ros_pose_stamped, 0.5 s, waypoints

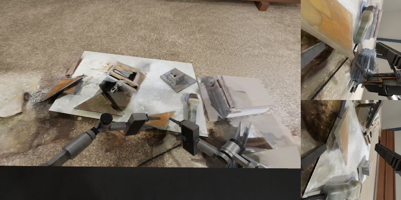R 505 -115 128, 68 55 -49, 49 15 86, 91. L 540 -17 98, 31 -83 -46, 18 -43 89, 92. Base. Camera 148 -1 874, 59 1 -81, 1 -100 -1
right_pose: {position: {x: 0.5048, y: -0.1146, z: 0.1282}, orientation: {x: 0.445, y: 0.739, z: 0.476, w: 0.173}}
right_gripper: {position: 0.0910}
left_pose: {position: {x: 0.5401, y: -0.0165, z: 0.0978}, orientation: {x: 0.839, y: 0.160, z: 0.089, w: 0.512}}
left_gripper: {position: 0.0920}
base: {forward: 0.0000, left: 0.0000, turn_left: 0.000}

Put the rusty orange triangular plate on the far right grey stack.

right_pose: {position: {x: 0.5452, y: -0.0875, z: 0.1004}, orientation: {x: 0.441, y: 0.737, z: 0.482, w: 0.174}}
right_gripper: {position: 0.0919}
left_pose: {position: {x: 0.5405, y: -0.0167, z: 0.0980}, orientation: {x: 0.839, y: 0.160, z: 0.090, w: 0.512}}
base: {forward: 0.0001, left: 0.0000, turn_left: 0.000}
